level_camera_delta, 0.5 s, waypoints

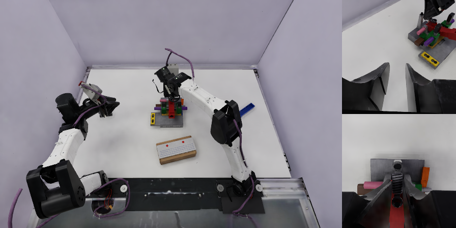R 7 734 565, 1 76 65, 100 -3 2, 15. L -250 646 450, 70 14 70, 71 0 -71, 29. Camera 853, 1 86 51, 100 -1 0

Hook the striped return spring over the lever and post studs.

R504480523508506505485 L500500500500500500501
